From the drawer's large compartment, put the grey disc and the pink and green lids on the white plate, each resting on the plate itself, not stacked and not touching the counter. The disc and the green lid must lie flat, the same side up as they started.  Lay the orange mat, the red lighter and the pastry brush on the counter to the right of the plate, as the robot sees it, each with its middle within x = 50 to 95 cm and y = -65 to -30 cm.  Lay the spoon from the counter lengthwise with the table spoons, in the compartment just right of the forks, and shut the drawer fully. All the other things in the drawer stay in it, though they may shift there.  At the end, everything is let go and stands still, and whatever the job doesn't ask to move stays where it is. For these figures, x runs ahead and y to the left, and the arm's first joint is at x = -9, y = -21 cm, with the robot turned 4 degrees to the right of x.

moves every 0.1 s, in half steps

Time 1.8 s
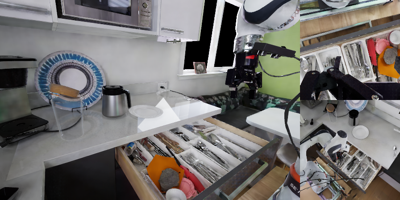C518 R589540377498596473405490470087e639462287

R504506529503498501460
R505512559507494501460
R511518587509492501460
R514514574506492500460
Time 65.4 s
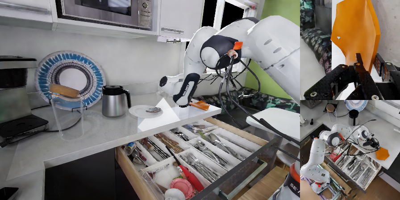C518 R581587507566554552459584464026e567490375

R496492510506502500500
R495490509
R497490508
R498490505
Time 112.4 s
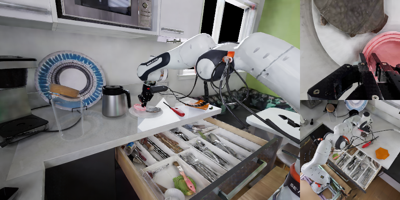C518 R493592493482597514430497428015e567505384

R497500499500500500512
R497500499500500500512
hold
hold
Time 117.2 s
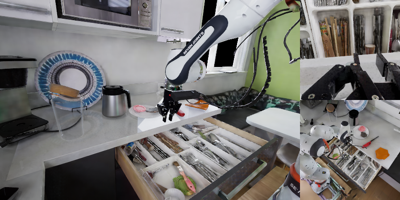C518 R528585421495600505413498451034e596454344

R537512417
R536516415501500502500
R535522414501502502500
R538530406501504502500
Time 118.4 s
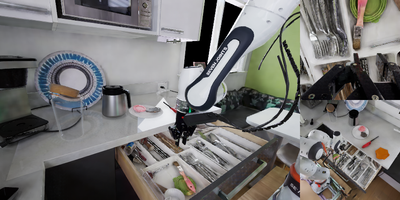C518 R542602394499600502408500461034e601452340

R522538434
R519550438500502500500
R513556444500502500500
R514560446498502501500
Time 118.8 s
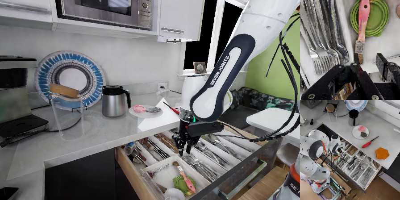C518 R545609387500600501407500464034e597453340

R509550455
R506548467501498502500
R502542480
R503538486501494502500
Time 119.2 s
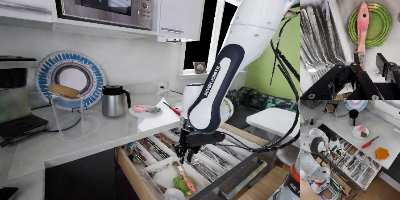C518 R546616383501600500405501468034e590455342

R502532490501494502500
R502526495501494502500
R497522499501492502500
R496518500501492502500
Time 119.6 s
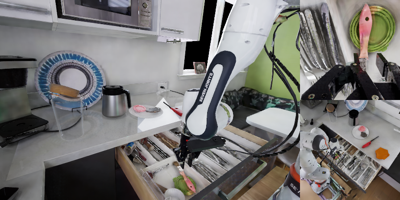C518 R547621382501600500405501468034e585458344

R495518498501492502500
R495518498501492502500
R495512498502492504500
R497508497502492504500
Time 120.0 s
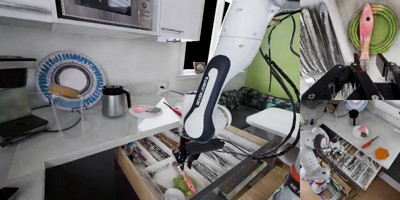C518 R547623382502600500405501469034e582460345

R497502497500492504500
R497498497500492504500
R495496498502492504500
R495494498502492504500
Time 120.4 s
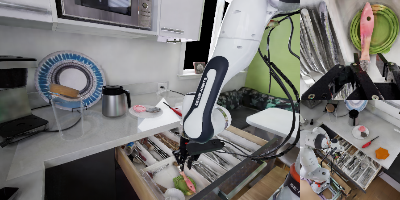C518 R547624383501600499405501469034e582460346

R496494495501492502500
R496496495501492502500
R496496495501492502500
R498496494501492502500
R498496494501492502500
R498496494501492502500
R498494494501492502500
R498494494501492502500
R498494494501492502500
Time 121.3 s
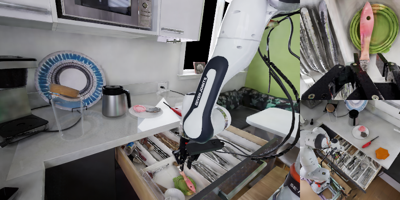C518 R547624383501600499405501468034e582460346

R498494494501492502500
R498494494501494502500
R498494494501494502500
R498494494501494502500
R498494494501494502500
R498494494501494502500
R498494494501494502500
R498494494501494502500
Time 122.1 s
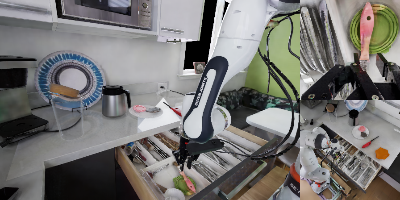C518 R547624383501600499406501467034e582460346

R498494494
R500496496
R501496497
R501496497
R503496497
R504496498
R503512497501502502500
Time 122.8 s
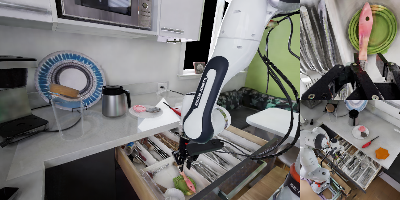C518 R546624382501600499406500466034e582460346

R504524494
R506534493
R510540493
R510538498
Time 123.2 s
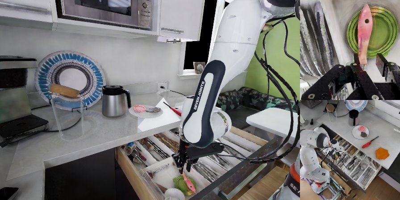C518 R546627381500600500406500466034e579462349

R506534500
R503530503
R500526504
R498526505
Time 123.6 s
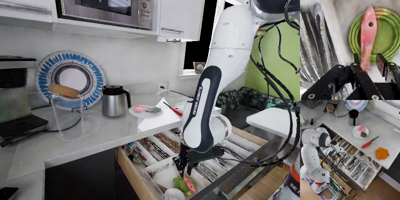C518 R547631381500600500406500466034e577464351

R498524505
R497518503
R499514503
R499508503
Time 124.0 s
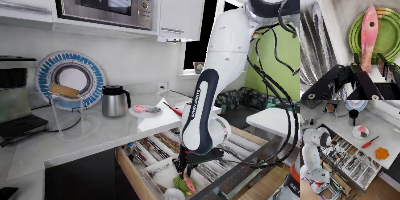C518 R547633381500600500406500466034e576466353

R499506503
R499504503
R499504503
R499504503
R499504503
R499506503
R501506502
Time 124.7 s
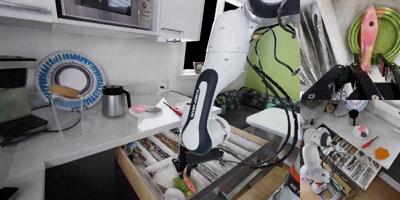C518 R547633381500600500406500466034e575466353

R501504502
hold
hold
hold
R500502500500502500466
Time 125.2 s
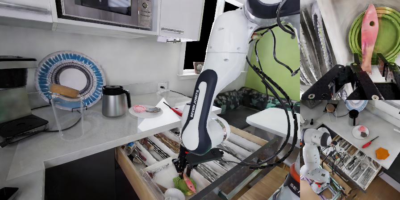C518 R547633381500600500406500466032e575467354

R500502500500502500466
R500502500500502500469
R500502500500502500478
R500502500500500500478
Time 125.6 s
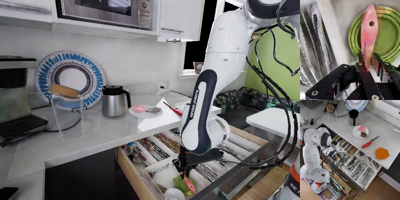C518 R547633381500600500406500467021e575466353

R500502500500500500478
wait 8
R501480502
R501458502
R502414514
R503374523
R505338533
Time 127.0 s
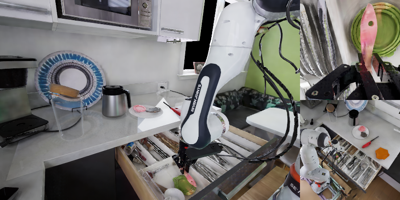C518 R547627384502600500406502465021e580462349

R504362524
R506350534500508506490
R516352543500508504490
R524350546498506501490
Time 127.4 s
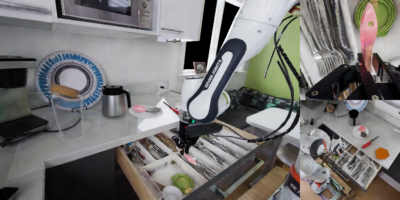C518 R546608393501600502406501465021e596453342

R523348560498506501490
R524350572498506501490
R529360590
R531368600500504500490
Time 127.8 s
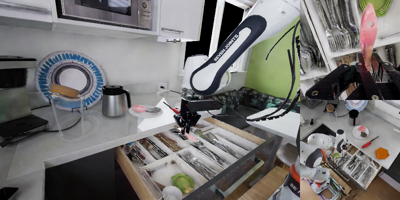C518 R548588405499600502405499467021e612450338

R532396597
R530420592
R529440583
R523460560
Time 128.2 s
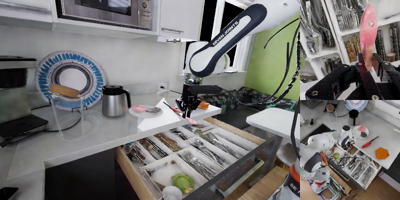C518 R551576420497600503405499468021e616450338

R520472563498500494490
R519480570
R520482583
R519486570497500497490
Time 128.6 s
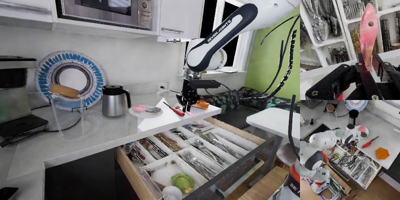C518 R553572431498600504405499467021e612450340

R518492575
R517496577
R519498585
R517498571
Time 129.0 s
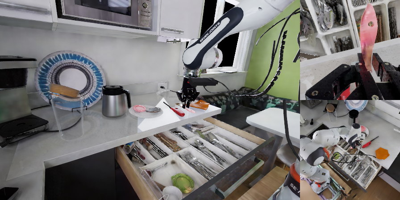C518 R555572442497600505406499467021e606452345

R517500575498502494490
R516500580
R516500589
R516498574
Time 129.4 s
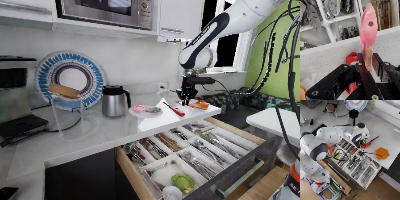C518 R557572454498600506405500468021e599455351

R516498578497500497490
R515498583
R515498591
R512498575
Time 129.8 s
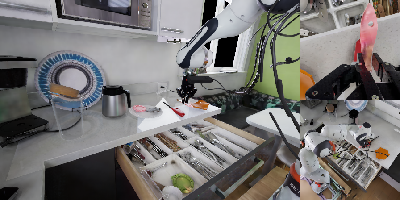C518 R559573466498600506405500467021e593459357

R510498576
R507498579497500499490
R507498588
R507496573
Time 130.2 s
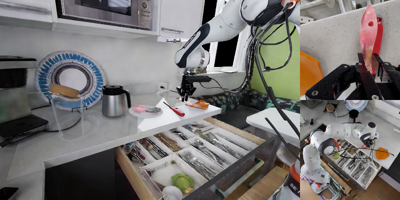C518 R561573478498600507405500467021e589465365

R509502577
R506504582
R506506591497500499490
R506504576
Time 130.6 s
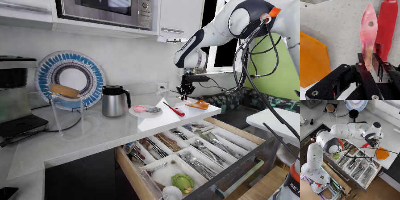C518 R563575490498600507405500468021e586472373

R504524570
R500538563
R498532546
R497540529
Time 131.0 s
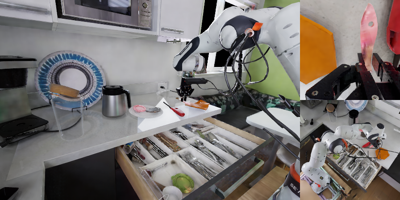C518 R564580498498600508405500468021e585479380

R495542513
R493540505
R493528503
R493522505
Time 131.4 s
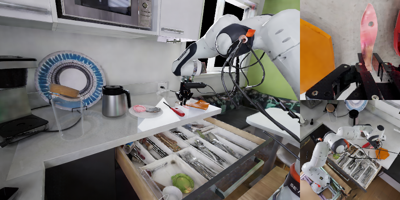C518 R564588499499600505405500467021e584484383

R496516506
R496512506
R496508506
R495506504
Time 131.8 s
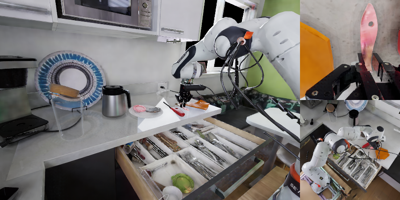C518 R564592499499600505405501467021e583485384

R495506504
R495508504
R495508504
R495502504
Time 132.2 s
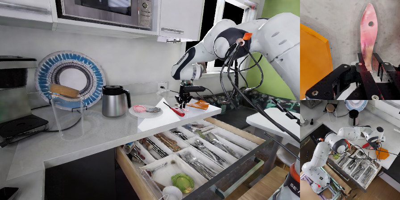C518 R564594499499600506405500467021e583486385

R496500502
hold
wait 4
R498498501501500502514
R498498501500500500513
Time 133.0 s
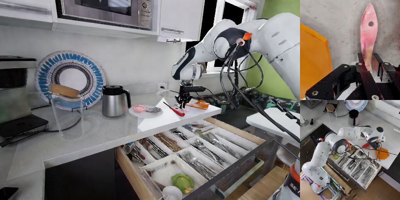C518 R564594500498600506405500467024e583486385

R498498501500500500513
R500498500500500500506
R501494502
R501492502
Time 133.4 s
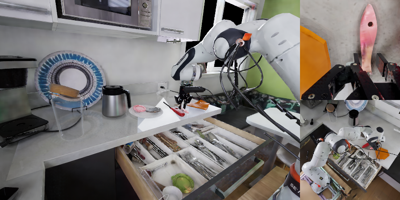C518 R564595499498600506405500467034e583486385

R499492503
R499492503
R499492503
R499492503
R502492504
R501492502
R501494502
R500494500
R500494500
R502496499
R502496499
R501496497
R501496497
R501496497
R501496497
R501496497
R501496497
R501496497
R501496497
R501496497
R501496497
R501496497
R501496497
hold
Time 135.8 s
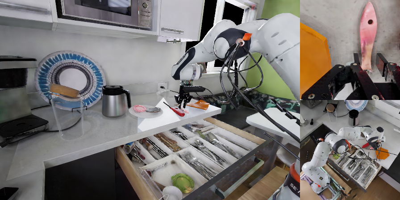C518 R564594500498600506405500467034e583486385

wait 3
R501502497
R503502497
R503502497
R501468491
R499434487
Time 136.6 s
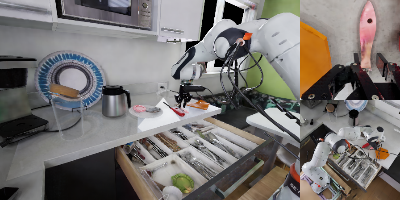C518 R563592500497600507405500467034e583485384

R494428459499502498500
R492434430497506497500
R490454404496508495500
R489476385496510495500
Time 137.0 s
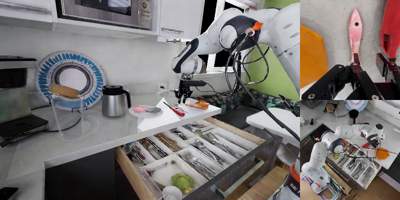C518 R561583494496600506405498468034e585478378

R491490380496510495500
R493498379498510496500
R500500407500508496500
R501498409502508495500
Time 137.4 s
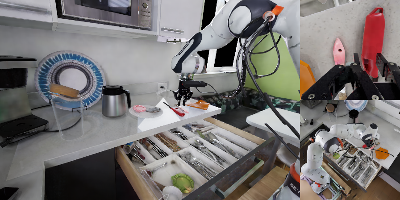C518 R557582481496600504404498471034e585471371

R499496409502510495500
R495494400503510497500
R496494419503508497500
R497494415503508497500
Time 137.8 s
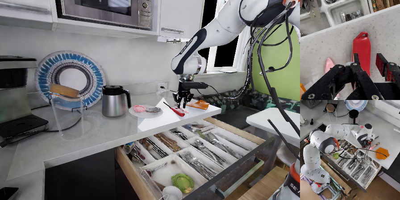C518 R555582467498600503404498474034e588464363

R498492412503510497500
R494492405503510497500
R496492424504508498500
R494492420504508498500
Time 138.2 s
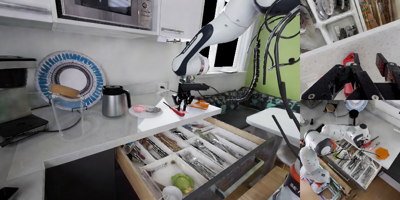C518 R553582457499600502403499476034e591460357

R495492417504510498500
R493494407504510498500
R494492424504508500500
R493494422504508500500
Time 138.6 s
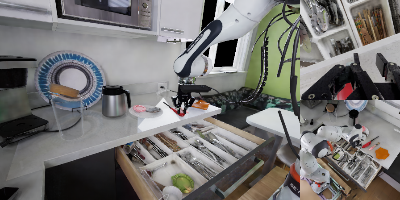C518 R550582444499600502402500479034e596456350

R494498418504510500500
R491502411504510500500
R491500428503510501500
R490504424503508501500
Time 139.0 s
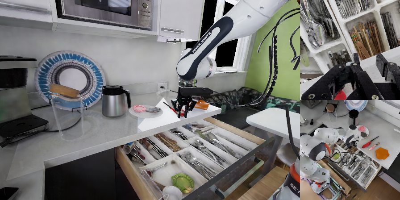C518 R549583433500600502402500482034e600453346

R487508423503510501500
R485514413504510500500
R486510430504508500500
R485514428503508503500
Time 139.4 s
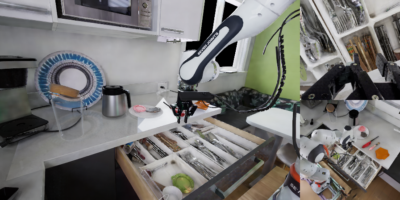C518 R547586421501600501401501485034e604452343

R486518426503510503500
R485526419503510501500
R488520436503508501500
R485524435503508501500
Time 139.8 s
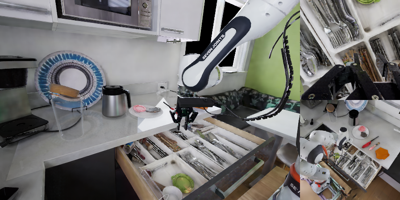C518 R545590410501600500401501487034e606451341

R485528433503510503500
R483536425503510503500
R485528439503508501500
R484530437503508501500
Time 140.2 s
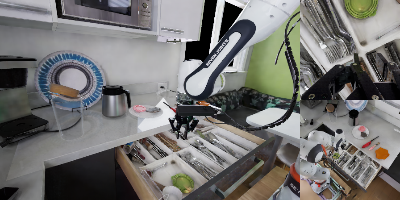C518 R543595399500600500400500490034e605451339

R484532435503510501500
R480538428503510501500
R484532442503508501500
R483538440503508501500
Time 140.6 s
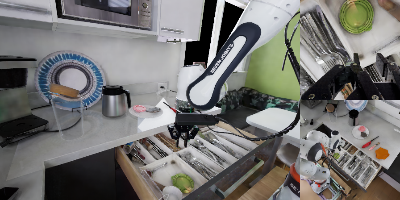C518 R541599390500600500400500492034e604451338

R482542438503510501500
R479548429503512501500
R482540442502510499500
R481550445500512500500
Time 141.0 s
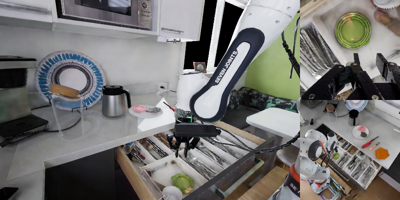C518 R539605379501600500400501495034e599452338

R482558451500512500500
R482564453501512502500
R485556465500510500500
R489554479500510500500
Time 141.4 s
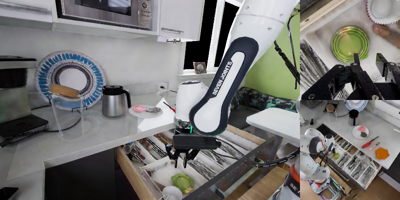C518 R538613372500600499400500498034e592454338

R491548493500508500500
R490546502503508501500
R490542508
R490536513
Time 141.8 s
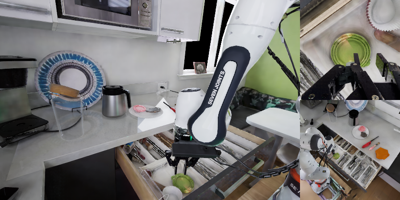C518 R538618370501600500400501501034e586456339

R488532514
R489528515
R487528514
R488528514
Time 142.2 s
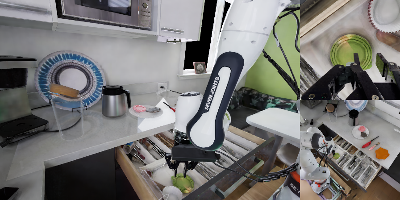C518 R538621370501600500400501501034e582458340

R488524514
R488518514
R488512514
R488508514
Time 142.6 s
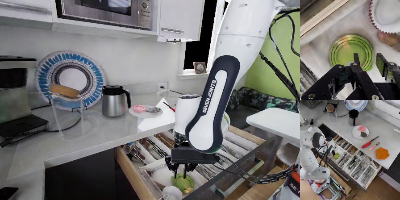C518 R538623370501600500400501501034e580459341

R488506512
R489506511
R494506507
R495506504
